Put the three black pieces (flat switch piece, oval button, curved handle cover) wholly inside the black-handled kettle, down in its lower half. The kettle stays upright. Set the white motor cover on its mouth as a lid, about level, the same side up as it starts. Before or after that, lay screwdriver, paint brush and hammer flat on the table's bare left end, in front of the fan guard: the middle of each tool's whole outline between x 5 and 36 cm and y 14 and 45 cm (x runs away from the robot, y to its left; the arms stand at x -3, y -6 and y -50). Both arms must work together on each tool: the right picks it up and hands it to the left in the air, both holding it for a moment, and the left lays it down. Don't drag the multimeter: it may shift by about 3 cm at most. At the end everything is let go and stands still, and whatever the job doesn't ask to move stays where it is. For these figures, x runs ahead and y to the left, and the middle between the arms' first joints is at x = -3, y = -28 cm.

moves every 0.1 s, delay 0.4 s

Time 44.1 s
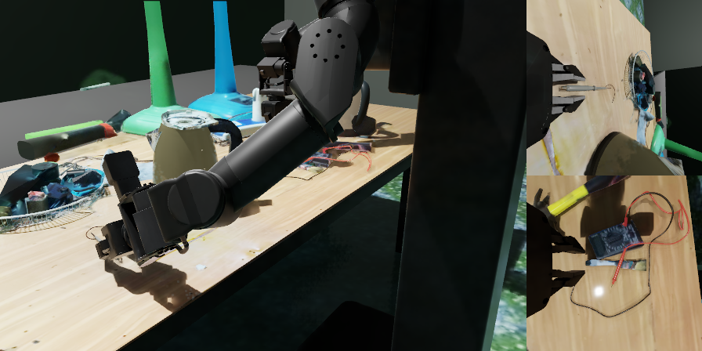C520 R514601591506600494432500427035e575499616 L435605448448557563577500564034e529521423

R501512499 L503482498
R501507499 L501491498
R501503499 L500497499
hold
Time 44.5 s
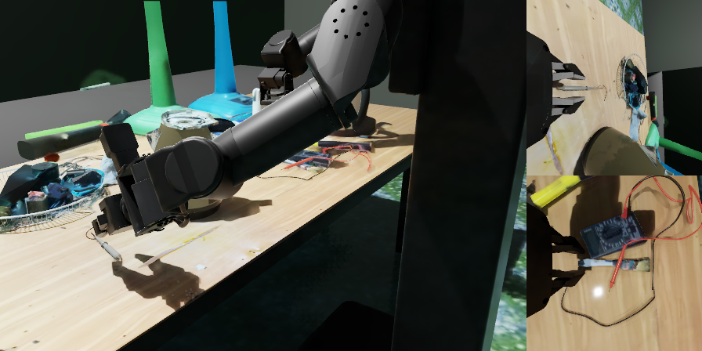C520 R514607590506600494431500428035e573501614 L436593447448557564577500563035e535515417

hold
hold
hold
hold
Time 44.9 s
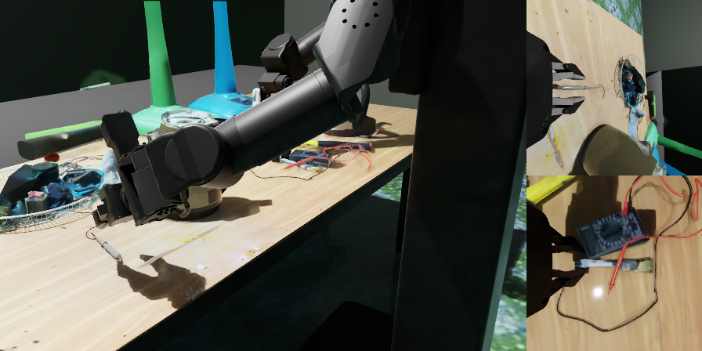C520 R515609590507600493431500428035e572502613 L436590446448557563577500563035e537513415

hold
R500500499500500500464 L502492506499503499515
R500500499500500500464 L503484512498506499515
R495500497500507501477 L505472521497511500510
R491498496501515500483 L507466527496514500500
R488496492500520500483 L508460531495516500500
R485496489499522501483 L509457532495516500500
R485498490500524500490 L509456533495517500500
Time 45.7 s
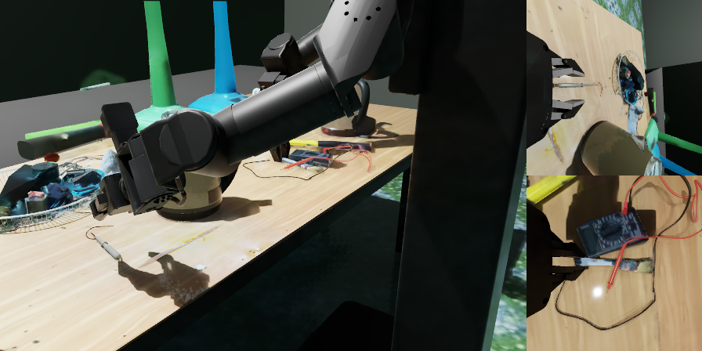C520 R514609590506600494428500430018e573503613 L437584451454559566582500557049e537510412

R485498489499524500490 L509457534495517500500
R487486490497520500490 L509457535495517500500
R488475491496516499490 L510458536494518500500
R485460491495512500490 L509461538494519500500
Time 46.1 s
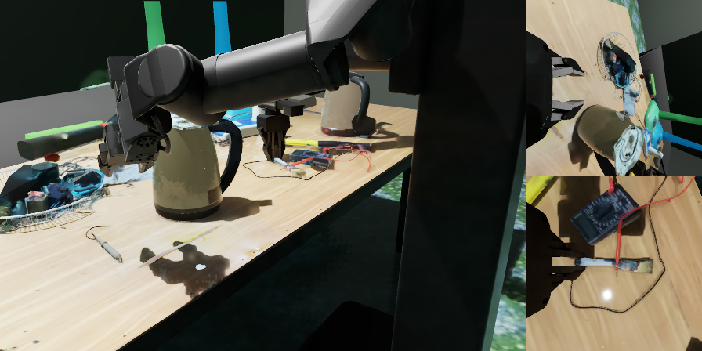C520 R509608588504600493410501457018e575505611 L441568464470565570593503537049e534503405

R483451489493509500490 L509463540495519500500
R475448484492513501490 L509466543496518501500
R466448479493517502490e494505494 L509468545496516501500
R464448472492518502490e488510489 L512474549496516500500
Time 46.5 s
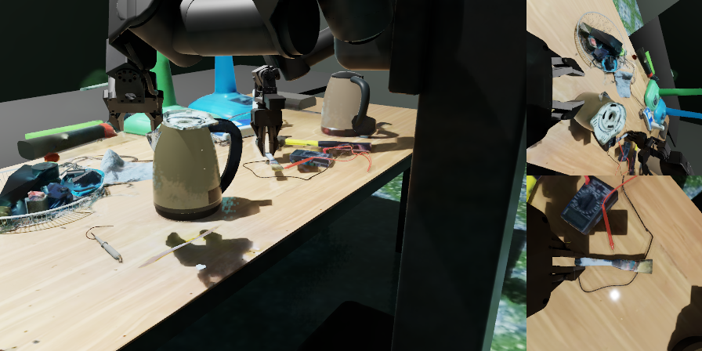C520 R504599583503599487402501480018e576507610 L445552478489571570599503513049e523497399

R464450469491518502490 L512477551496517500500
R465452471491518502490 L511482550496516501500
R465453471491518502490 L510484549495516501500
R464454472493516502490 L510490543496515500500
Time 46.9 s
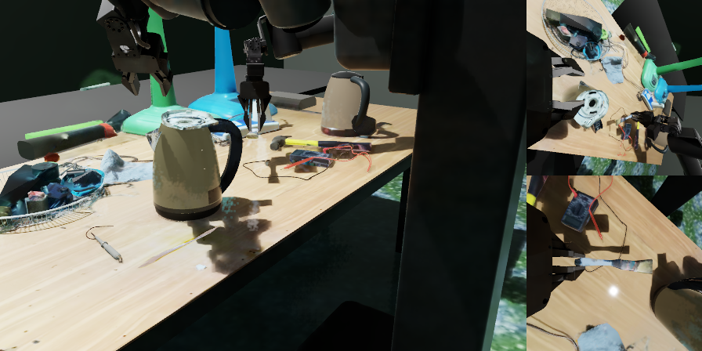C520 R493579576499597477400500503018e574507609 L449540496505575566599502490049e502492399

R463456471494514502490 L505493537496513502500
R468466471495509502490 L505503531498507501500
R475476472497506502490 L506509528500503501500
R485488479499503501490 L508516521
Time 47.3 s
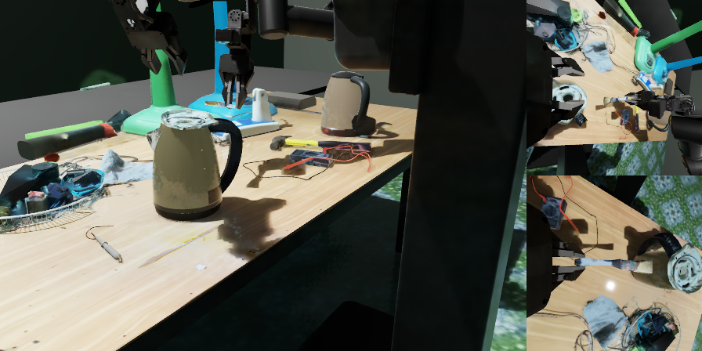C520 R479561564491594467404501529018e565510603 L454534515520579558595500468049e478488408

R491494482 L507518517
R496498492e491493502 L504515512
R499498497e495493506 L503511509
R500498503 L500505504
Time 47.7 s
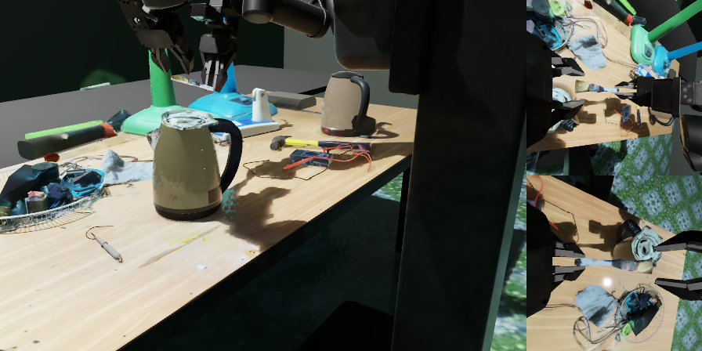C520 R469551553485592464408500538018e554510598 L457538526523580555592500462049e469491417

L500502501
hold
hold
hold
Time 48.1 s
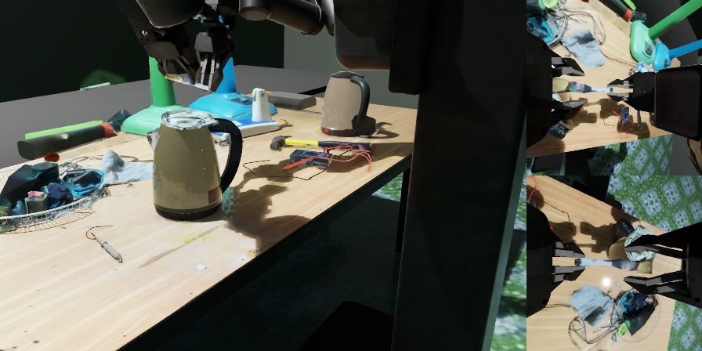C520 R468551551485592464408500538018e551509597 L458543530523580555592500462049e469495421

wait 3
L500500501500500500460
L500500501500500500460
L500499500500500500463
L501500500500500500474
L501500500500500500474
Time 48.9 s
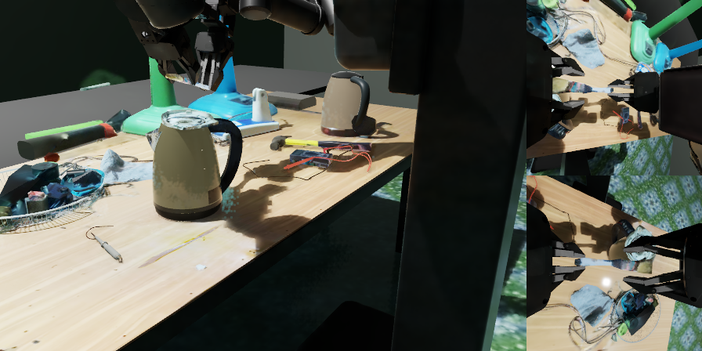C520 R468551551485592464408500538018e551509597 L458543530523580555592500462038e469495421

L501500500500500500474
hold
hold
hold
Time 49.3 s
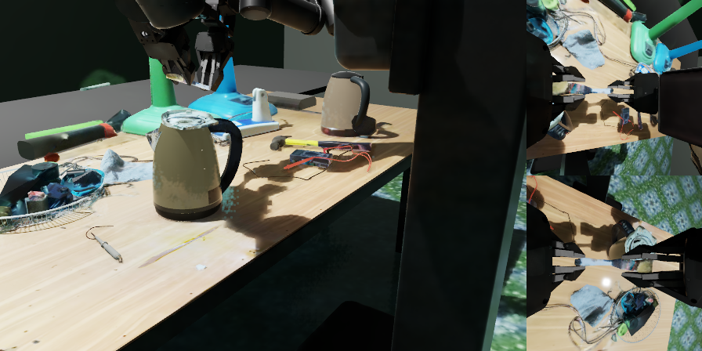C520 R468551551485592464408500538018e552509598 L458543530522580555593501462026e469495421

hold
R499500500500500500533
R499499500500500500533 L501499500
R505493513500500500527 L494498488
R511487525500500500509 L488498475
R519486538501497500500 L475501460501494500490
R525489541501493501500 L467505452503487500490
R533504541502487501500 L465508451502485501490
R523508523502491500500e526489520 L477508465500490501490
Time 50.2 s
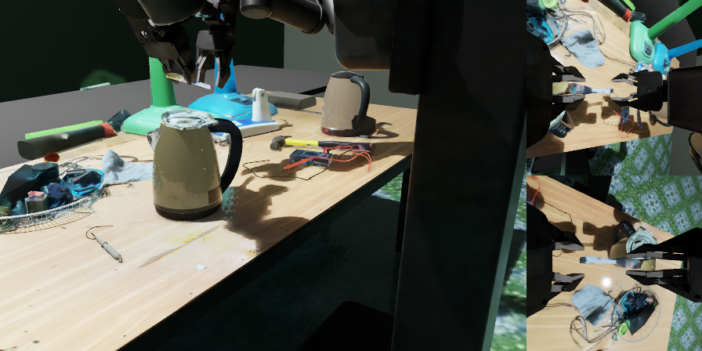C520 R470548556485592464408500538049e555507601 L456542525523580556592500461026e471491416

R527515521502489500500e528488518 L475508461502489500490
R530517523503482502500 L469510453504485500490
R534523530504482500500 L465516444504482500490
R531522525504479500500 L470521446505482501490
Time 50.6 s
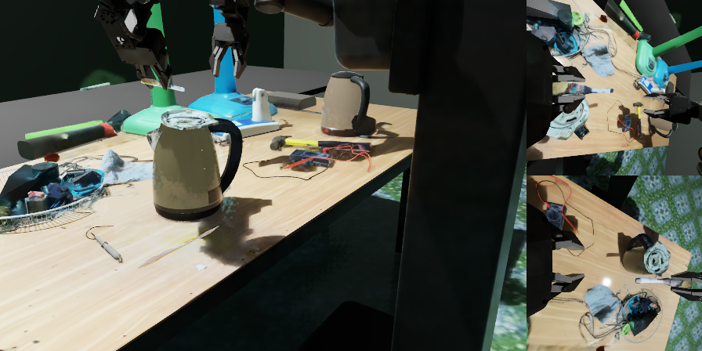C520 R480548570489593465404498526049e567503611 L445543510513577562597502477026e480481404

R530522524504477501500 L473527446505482501490
R531524526504477501500 L480534447505482500490
R532524528505478501500 L484538448505481500490
R534526530505477501500 L489542451505481500490e536524508
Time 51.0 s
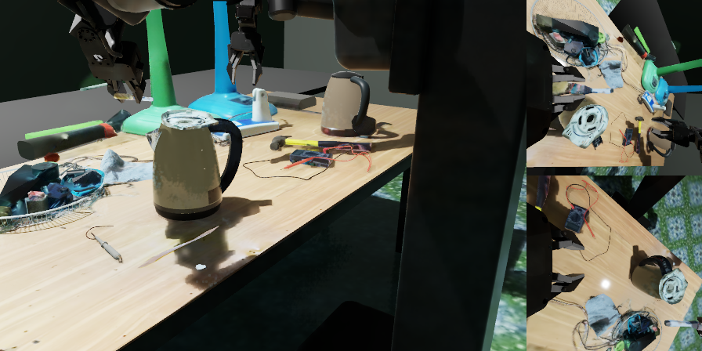C520 R492554580496595468400494497049e578498617 L433548490498573569600504498026e496488398

R535526531504477501500 L493545453505482500490e531525512
R536527532504478501500 L494546456505483501490
R536526532505477501500 L494547457504483501490
R536526531505477501500 L495547458504483500490
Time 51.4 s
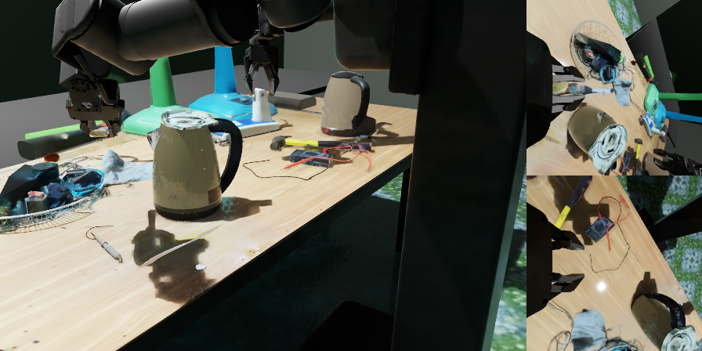C520 R504564590503596473408492461049e584494620 L426563469479567571597504524026e511496399

R535526531504477501500 L495545459505484500490
R536526531504477501500 L496539465504486500490
R536525530505477501500 L496535470504488500490
R535524529504478501500 L496528480503492501490
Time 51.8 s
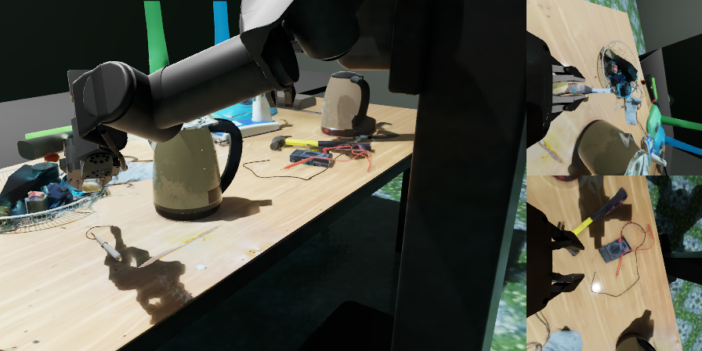C520 R518574603507598482427493432049e587491621 L424581452461562569588503547026e519506405

R534523527503479501500 L497525486502494500490
R529519522503483501500 L497523493
R523515515503486501500 L498523496
R516510508501490500500 L498519499
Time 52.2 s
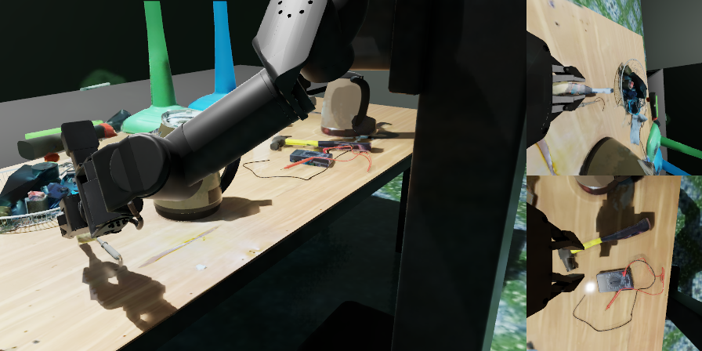C520 R532585616509599492456497410049e589490622 L423596439450558564579500561026e518514412

R512507503500494499500 L498516500
R506503501 L498509501
R503501500 L498503501
hold
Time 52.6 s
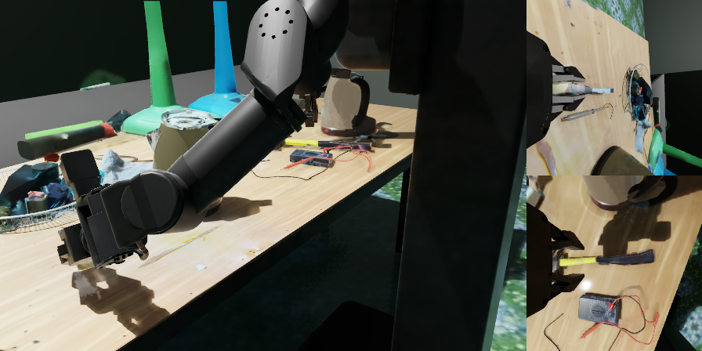C520 R540591624508600498474500404049e592489622 L423603436448557564578500563026e513518418

hold
hold
R501511499 L499499501499501500524
R502522498 L500499501499501500524
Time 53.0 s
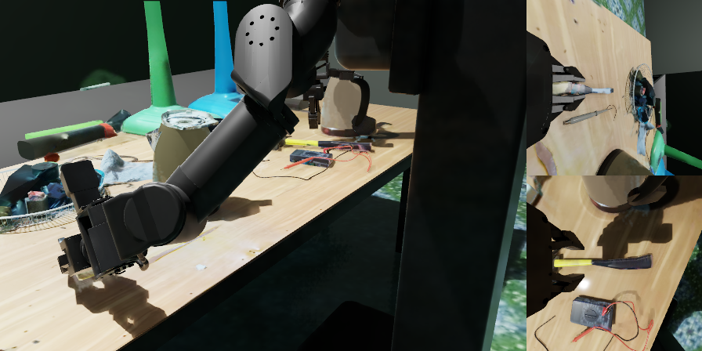C520 R542592624509600498477500403049e592488622 L423607436448557564577499564026e509519421

R503527495 L501487498500500500520
R504526496 L503475496500500500506
R502522497 L504467495
R502520497 L504466495
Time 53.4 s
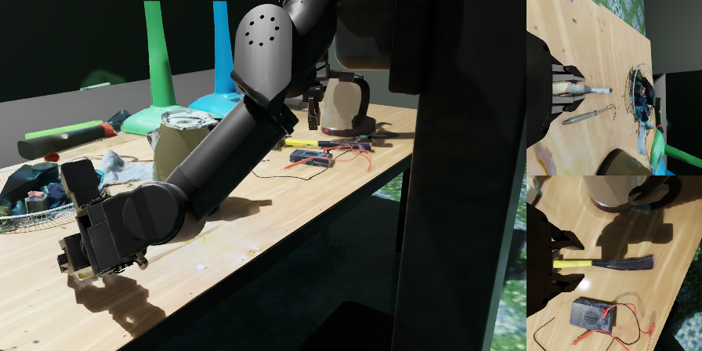C520 R542596625508600499477500403049e591490622 L422606437449557564578500563044e511518419

R502517498 L503473497
R503515498 L502481498
R502509499 L501491499
R502504498 L500496499
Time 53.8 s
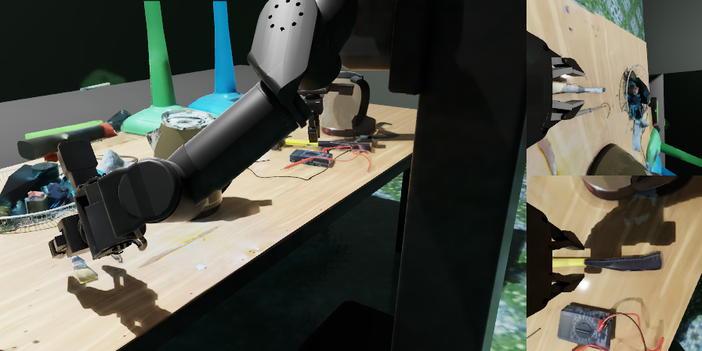C520 R542605624508600498477500403049e589494620 L423595435448557564578499563049e517514413

R501501499
hold
hold
hold
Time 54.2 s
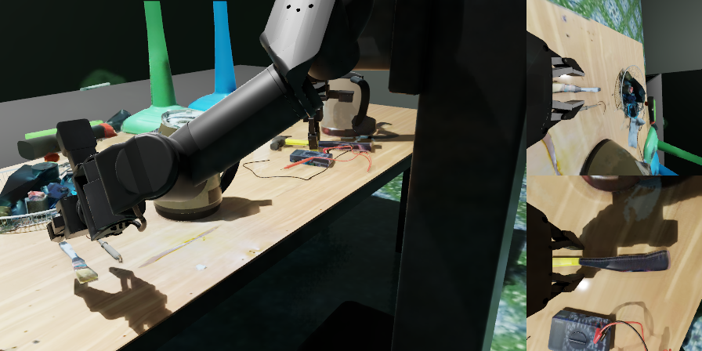C520 R543609624508600498477500403049e587495619 L424590435449557564578500563049e521511409

hold
hold
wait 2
R500500499500500500460 L502494506502502500507
R500500500500500500460 L504489511504504500507
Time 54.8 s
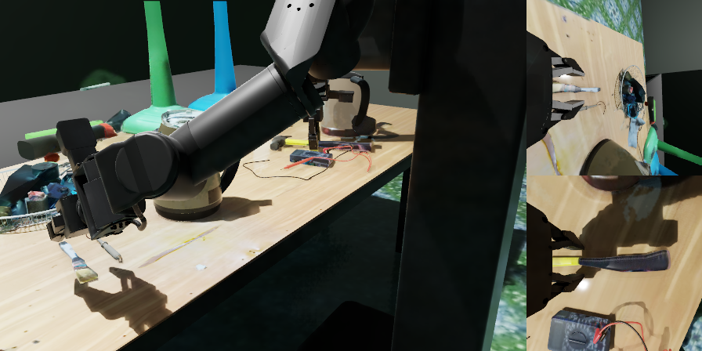C520 R543609624509600498477500403049e587495619 L424590435449557564578500563049e521511409

R497485495499504499462 L508481520506507501500
R494469491499509497481 L510474526508509501500
R486454490499512497485 L511469532510512501500
R481447490499514497485 L512467534510513502500
R473446486495516494485 L512465536510513502500
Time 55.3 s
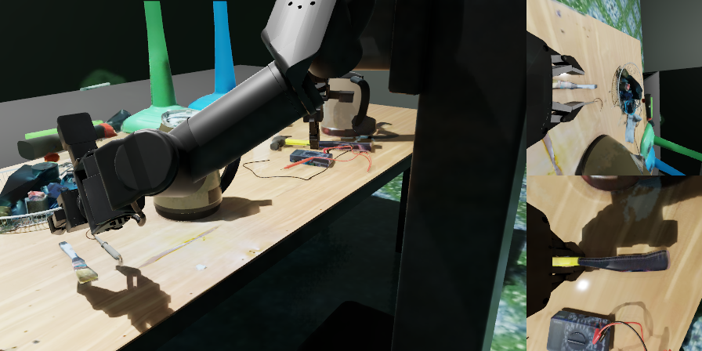C520 R544607622511599497475500403015e587495619 L425586439452554569581497558056e522510408

R469448484492517491490 L513466536511513501500
R460451482490518489490 L513466536511513501500
R457452480488519487490 L513466536511513502500
R455453477488520486490 L513466536511513502500
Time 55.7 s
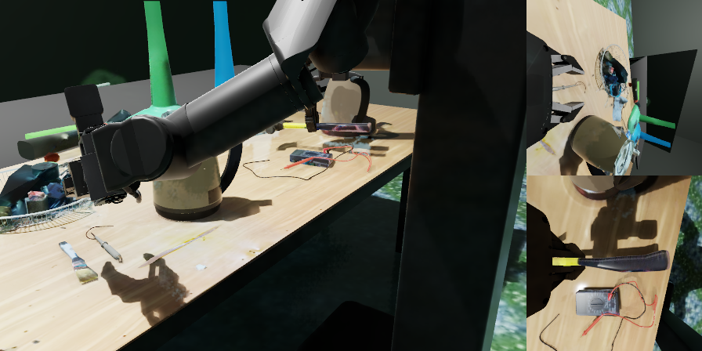C520 R539588615519598490456499410016e585492621 L430572453465541584590491542056e523508407

R455453477488520486490 L513465536511513502500
R457456473487519486490 L513465537511513502500
R456457469487519486490 L513466537511513501500
R456459463486520491490e481487500 L513465537511513501500
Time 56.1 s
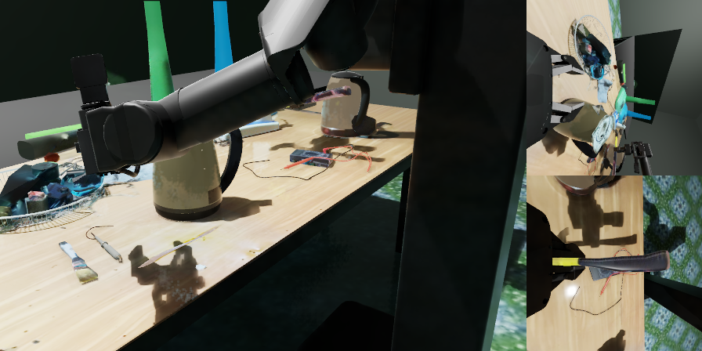C520 R522568605531589466431496428016e573490621 L435558468480526594596487523056e522508406

R457460460485520496490e489486503 L512464537511513502500
R460463458485519497490 L513464537512514502500e487512512
R460466454483519498490 L513465537513515502500e485514515
R461467451483519500490 L511466535514515502500
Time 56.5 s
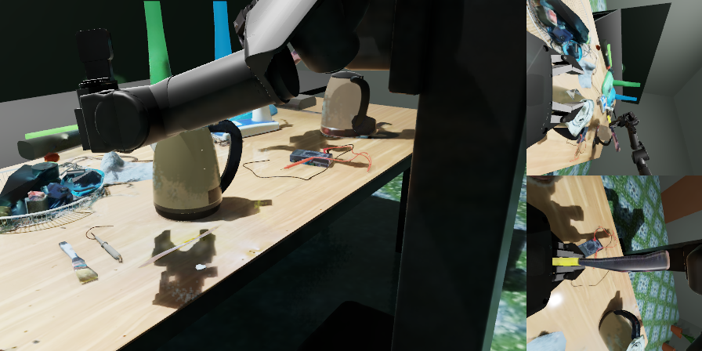C520 R505551591532572439412498453016e564488620 L441544482498511599599487503056e518509408

R462468450483519500490 L511468534514516502500
R463467449483519499490 L511468534511512502500
R463467449483519499490 L511468535508508501500
R466468450482519499490e503517492 L512469534507509501500
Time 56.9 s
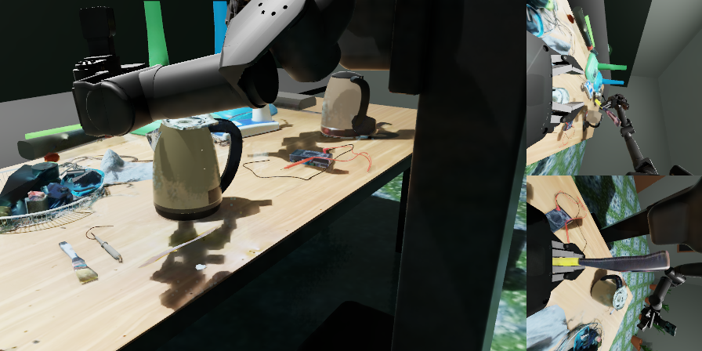C520 R488538572513555417402495482016e562486620 L446530496519493598598491481056e513513412

R468471452482520499490e504523490 L512472532508510502500
R472475455485516501490 L511477529507508502500
R476478457489511503490 L511482526506506501500
R478482460490511504490 L511487525503504500500
